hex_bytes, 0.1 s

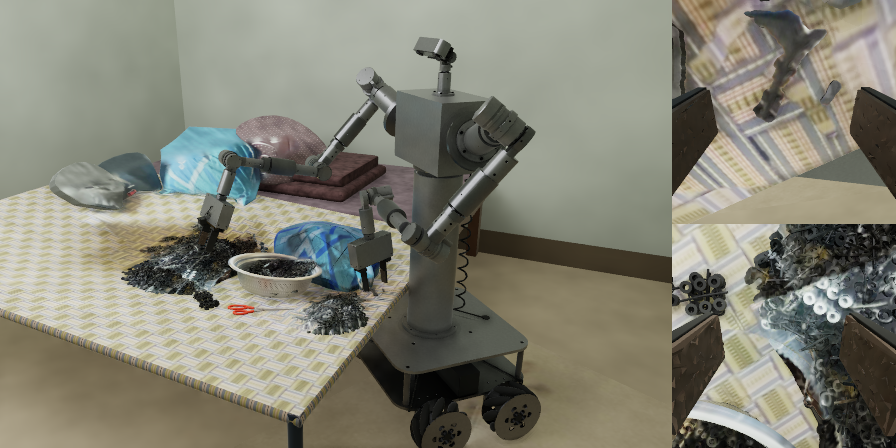R -442 751 1859, -34 92 -21, -54 0 84, 61. L 131 859 1783, 14 99 -3, 81 -10 58, 69. Camera 902, 0 34 94, 100 0 0

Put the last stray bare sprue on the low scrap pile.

8008008008008008003A17F47FD807800800800199
